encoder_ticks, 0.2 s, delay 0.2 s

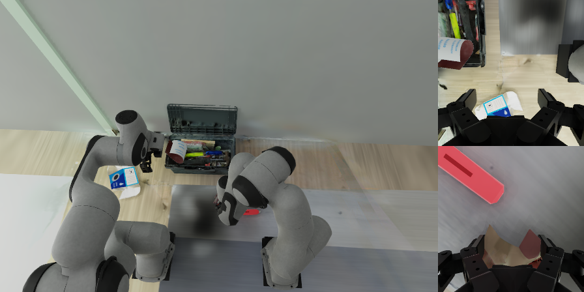R joints 43 31 2 -154 -8 181 146, 236 -37 17, -7 -3 -100, -66 75 2, 69. L joints 0 -41 1 -155 0 112 45, 320 303 396, -3 0 -100, -100 0 3, 85. Camera -99 -18 1357, 47 3 -88, 5 -100 -1
2536,2404,2073,299,1957,4106,3712,69,2049,1582,2055,288,2051,3323,2561,85

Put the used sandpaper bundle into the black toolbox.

2493,2288,2114,261,1962,4027,3703,29,2049,1582,2055,288,2051,3323,2561,85
